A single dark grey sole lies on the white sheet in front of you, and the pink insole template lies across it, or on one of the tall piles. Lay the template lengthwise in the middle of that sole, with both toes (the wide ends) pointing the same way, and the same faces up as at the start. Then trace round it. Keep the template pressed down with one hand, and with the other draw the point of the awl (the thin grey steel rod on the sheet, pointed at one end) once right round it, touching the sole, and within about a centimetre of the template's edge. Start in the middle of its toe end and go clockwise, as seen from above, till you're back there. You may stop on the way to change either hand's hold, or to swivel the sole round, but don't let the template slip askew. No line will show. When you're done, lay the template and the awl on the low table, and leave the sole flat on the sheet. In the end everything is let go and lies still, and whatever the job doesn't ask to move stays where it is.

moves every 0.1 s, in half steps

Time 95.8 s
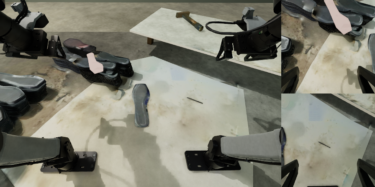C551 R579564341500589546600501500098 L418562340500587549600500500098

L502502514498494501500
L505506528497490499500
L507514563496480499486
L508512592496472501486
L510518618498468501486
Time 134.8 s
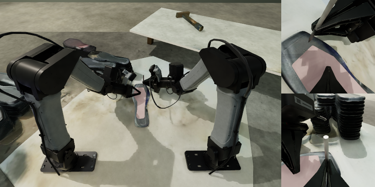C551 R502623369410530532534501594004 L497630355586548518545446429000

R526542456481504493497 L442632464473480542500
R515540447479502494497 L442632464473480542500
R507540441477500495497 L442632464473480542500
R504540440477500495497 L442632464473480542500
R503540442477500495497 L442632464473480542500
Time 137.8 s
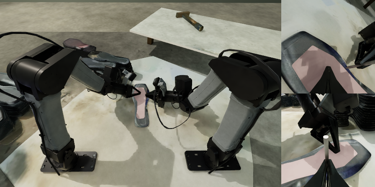C551 R505624345410531531533501594004 L497630355586548518545446429000

R503542438477498493497 L442632464473480542500
R503540444477498495497 L442632464473480542500
R505540450475498495497 L442630464473480542500
R504542453475498493497 L442632464473480542500
R504542453475498493497 L442632464473480542500
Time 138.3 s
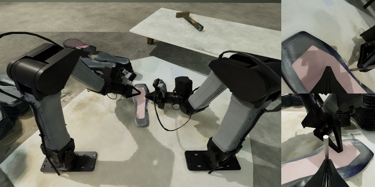C551 R505624344410531531533501594004 L497630355586548518545446429000

R506542452477498493497 L442632464473480542500
R506542452475498493497 L442630464473480542500
R506542452477498493497 L442632464473480542500
R506540452477498493497 L442632464473480542500
R503540449477498495497 L442632464473480542500
R502538447480498496497 L442632464473480542500
R503540442479500494497 L442632464473480542500
R502542441477500493497 L442632464473480542500
R504542440477500493497 L442632464473480542500
R501538437477498495497 L442632464473480542500
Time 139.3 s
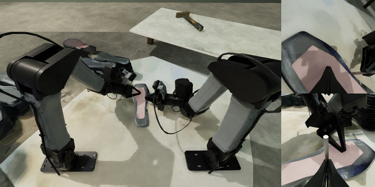C551 R505624341410530532534500594004 L497630355586548518545446429000

R502538434477498495497 L442632464473480542500
R503538436477498493497 L442630464473480542500
R502538434475496493497 L442632464473480542500
R503538436477496493497 L442632464473480542500
R504536434477496495497 L442632464473480542500
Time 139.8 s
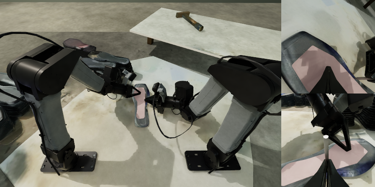C551 R504624338411530533534500594004 L497630355586548518545446429000

R503538430477494495497 L442632464473480542500
R502536428477492495497 L442632464473480542500
R502536428477488495497 L442632464473480542500
R504536425477486495497 L442630464473480542500
R506534425477486495497 L442632464473480542500
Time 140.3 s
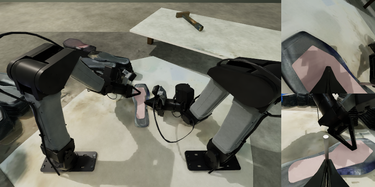C551 R504624334410530532533499594004 L497630355586548518545446429000

R507534424477486495497 L442632464473480542500
R511532427479486494497 L442632464473480542500
R511530436482484495497 L442632464473480542500
R512526439484482495497 L442632464473480542500
R509522443484480497497 L442630464473480542500
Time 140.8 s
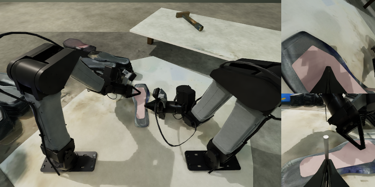C551 R504624329408530526527500596004 L497630355586548518545446429000

R508520445486478496497 L442632464473480542500
R508520447487478498497 L442632464473480542500
R509518449489478497497 L442632464473480542500
R509518449489480497497 L442632464473480542500
R509516449489480497497 L442632464473480542500
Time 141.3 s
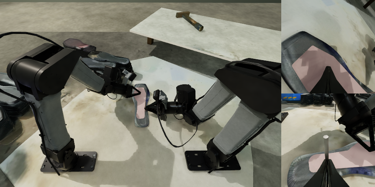C551 R504624325406530516516500599004 L497630355586548518545446429000

R509516449487480498497 L442632464473480542500
R509516449487480498497 L442632464473480542500
R507520443486480496497 L442632464473480542500
R509526436484480495497 L442632464473480542500
R509530430481484493497 L442632464473480542500
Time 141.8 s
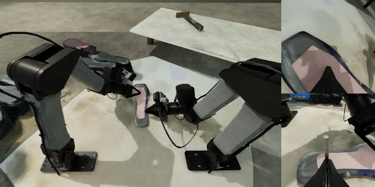C551 R504624321405531507507500600004 L497630355586548518545446429000

R510534426479484492497 L442632464473480542500
R512536425477488493497 L442632464473480542500
R510534426477488493497 L442630464473480542500
R511534429476490491497 L442632464473480542500
R512534431474490491497 L442632464473480542500
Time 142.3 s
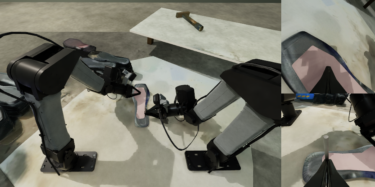C551 R504624318405530503503499600004 L497630355586548518545446429000

R512534438476492491497 L442632464473480542500
R513534441476492491497 L442632464473480542500
R513534441476492491497 L442632464473480542500
R513534441476492491497 L442632464473480542500
R512534444477494493497 L442632464473480542500
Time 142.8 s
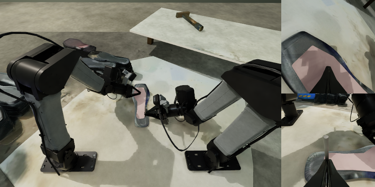C551 R504624318405531503502499600004 L497630355586548518545446429000

R512534444476494491497 L442632464473480542500
R513536443474494491497 L442632464473480542500
R513534448476494491497 L442632464473480542500
R513534448476494491497 L442632464473480542500
R511530448477496493497 L442632464473480542500
R509528449477496493497 L442632464473480542500
R508532447476496491497 L442630464473480542500
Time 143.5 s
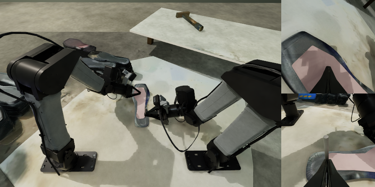C551 R504624317405530502502499600004 L497630355586548518545446429000

R508534445476496491497 L442632464473480542500
R503536451475500489497 L442632464473480542500
R501538458477502486497 L442630464473480542500
R497538470479506486497 L442632464473480542500
R493536485483512486497 L442632464473480542500
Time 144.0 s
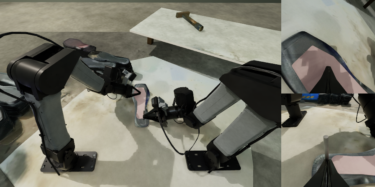C551 R501624314405530499500501600004 L497630355586548518545446429000

R491536492485514486497 L442632464473480542500
R491534499488516487497 L442632464473480542500
R493536498487516485497 L442632464473480542500
R496538495485518486497 L442632464473480542500
R498540494484520484497 L442632464473480542500
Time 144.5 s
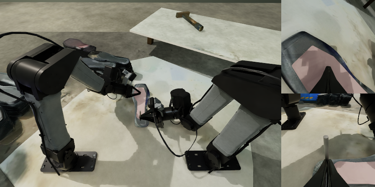C551 R497624313405530501502502600004 L497630355586548518545446429000

R502542493484522484497 L442632464473480542500
R503542497486524483497 L442632464473480542500
R503540501487526485497 L442632464473480542500
R499536511489528485497 L442632464473480542500
R498534520491530486497 L442632464473480542500
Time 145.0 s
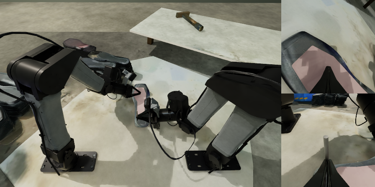C551 R494624314405530508509502600004 L497630355586548518545446429000

R501532529496532487497 L442632464473480542500
R502530539496534487497 L442632464473480542500
R500500500500500500497 L442632464473480542500
R500500500 L442632464473480542500
R503502495 L442632464473480542500
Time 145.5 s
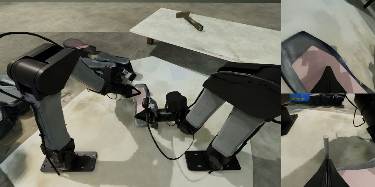C551 R492623314405530510511501599004 L497630355586548518545446429000

R503504497 L442630464473480542500
R504506499 L442632464473480542500
R504506499 L442632464473480542500
R504506501 L442632464473480542500
R504506501 L442632464473480542500
R512522492493508492497 L442632464473480542500
R520536483488512487497 L442632464473480542500
R524540497489520485497 L442632464473480542500
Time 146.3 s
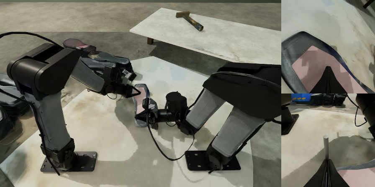C551 R493624314405530510511502599004 L497630355586548518545446429000

R523540507491526484497 L442632464473480542500
R520536523493528485497 L442632464472480543500
R518532538497528484497 L442632464472480543500
R517534541497530484497 L442630464473480542500
R516534543497530484497 L442630464473480542500
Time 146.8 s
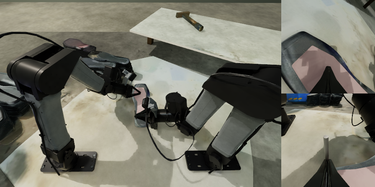C551 R492624315406530515516502599004 L497630355586548518545446429000

R517536541497532484497 L442632464473480542500
R519538540497532484497 L442632464473480542500
R521540540495534485497 L442632464472480543500
R525542540495536483497 L442632464473480542500
R528542543495538483497 L442632464473480542500
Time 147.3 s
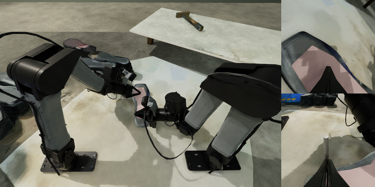C551 R492624318407530520522502598004 L497630355586548518545446429000

R534542548495540483497 L442632464472480543500
R535540552495540483497 L442632464472480543500
R537540551495538483497 L442630464473480542500
R535540552496536482497 L442630464473480542500
R536542554496534482497 L442632464473480542500
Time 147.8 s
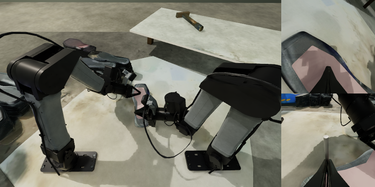C551 R492624321408531525527502596004 L497630355586548518545446429000

R536540554497534484497 L442632464472478543500
R537540549495530485497 L442630464472480543500
R535540545495528485497 L442632464472480543500
R533540544497526484497 L442630464473480542500
R532540540497522484497 L442630464473480542500
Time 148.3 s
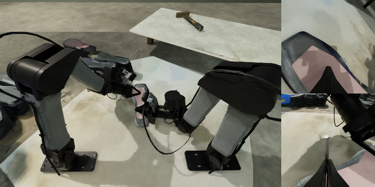C551 R492624324409530528530502595004 L497630355586548518545446429000

R530538541497518484497 L442630464473480542500
R530538541497516484497 L442632464472478543500
R529538539497516484497 L442632464472478543500
R528538535497514484497 L442630464472480543500
R525538534498512486497 L442632464472480543500
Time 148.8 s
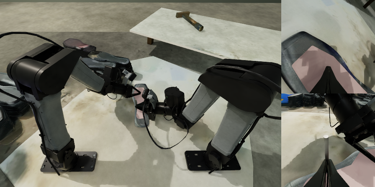C551 R493624329409531528530502595004 L497630355586548518545446429000

R525536534498512486497 L442630464473480542500
R525536532496510487497 L442630464473478542500
R524536534496510487497 L442632464472478543500
R523536533496508487497 L442632464472480543500
R523538533496508487497 L442632464472480543500
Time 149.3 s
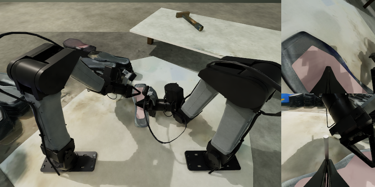C551 R493624332408531525526501596004 L497630355586548518545446429000

R523538533496508487497 L442630464473480542500
R523538533496508487497 L442630464473478542500
R523538533496510487497 L442632464472478543500
R526546523493512483497 L442632464472478543500
R529552512490514482497 L442632464472478543500
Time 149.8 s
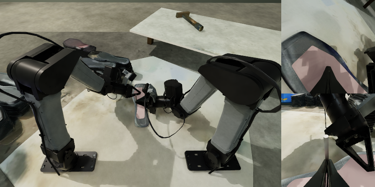C551 R493624335407531520522501598004 L497630355586548518545446429000

R531568492483514480497 L442632464472478543500
R536584474478514478497 L442632464472478543500
R538592467474514477497 L442632464472480543500
R539600458471512474497 L442632464472478543500
R537594465471514474497 L442630464473478542500
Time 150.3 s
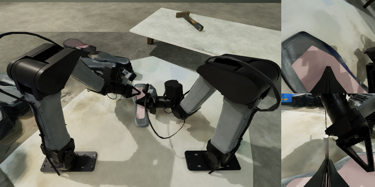C551 R493624335407529521522500598004 L497630355586548518545446429000

R538594469471514474497 L442632464472478543500
R538594469471514474497 L442632464472478543500
R538594469471514474497 L442632464472478543500
R540594468471514474497 L442632464472478543500
R538594469471514474497 L442632464472480543500
R538594469471514474497 L442632464472478543500
R538594469471514474497 L442630464473478542500
R538594469471514474497 L445618473477480539500
R538594469471514474497 L448604481480480536500
R538594469471514474497 L461580489486484528500
R540594468471514474497 L473556496490488520500
R538592469471514474497 L485526505497492511500
R538594469471514474497 L495494512503496503500
R538592469471514474497 L502464518510500497500
R538594469471514474497 L508434525515502493500
R538594469471514474497 L505422522517502495500
R538594469471514474497 L499412517520500496500
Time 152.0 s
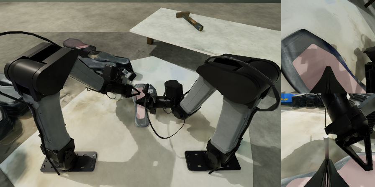C551 R493624335407529521522500598004 L496630355585550517547445431000

R538594469471514474497 L473410513527496506500
R538594469471514474497 L447416504532494515500
R538594469471514474497 L417432476536484526500
R540594468471514474497 L402450449539476536500
R538594469471514474497 L425458421541466535500
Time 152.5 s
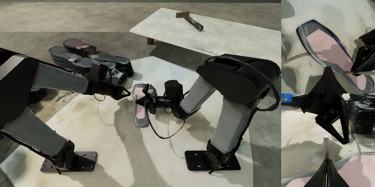C551 R493624335407529521522500598004 L482623346572562531562461432000

R538594469471514474497 L449460411544458532500
R538594469471514474497 L489468411543456524500
R538594469471514474497 L512470425542452514500
R540594468471514474497 L538472448541456504500
R538594469471514474497 L552470467539458498500
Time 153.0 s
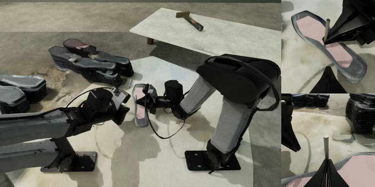C551 R493624335407529521522500598004 L486621323557561556575489435000

R538594469471514474497 L570472497538464494500
R538594469471514474497 L579480517534470494500
R540594468470514472497 L565490534525478492500
R538594469470514472497 L565482540519490488500
R538592469471514474497 L548486531512496486500
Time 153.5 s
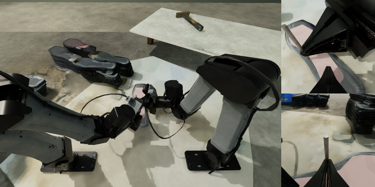C551 R493624335407529521522500598004 L498626324549552570582500443000

R538592469471514474497 L536496516505502488500
R538594469471514474497 L525496507503502491500
R538594469471514474497 L521494502504504492500
R538594469470514472497 L515504493501504496500
R538594469470514472497 L507514483497506499500
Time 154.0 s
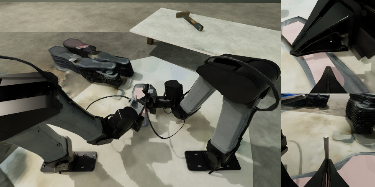C551 R493624335407529521522500598004 L499630325549551570582500443000

R538592469471514474497 L492538469492508507500
R538592469471514474497 L476566457485512517500
R538594469471514474497 L463588444477514526500
R538594469471514474497 L452606435472516530500
R538594469470514472497 L449606432470518531500
